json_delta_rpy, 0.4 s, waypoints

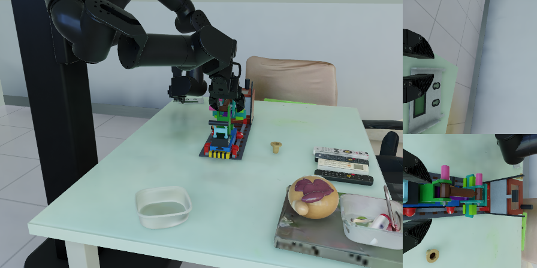R 401 34 182, -7 71 -70, 100 8 -2, 57. L 36 566 52, -31 88 -37, 94 34 0, 25. Camera 648 -1114 556, -26 89 -37, 96 28 0

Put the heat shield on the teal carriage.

{"right": {"position": {"x": -0.1, "y": -0.1, "z": -0.1}, "rotation": {"roll": 0.1, "pitch": 0.0, "yaw": -0.1}, "grip": 0.55}, "left": {"position": {"x": 2.3, "y": 8.3, "z": -9.2}, "rotation": {"roll": 1.4, "pitch": 1.3, "yaw": -1.9}, "grip": 0.23}}
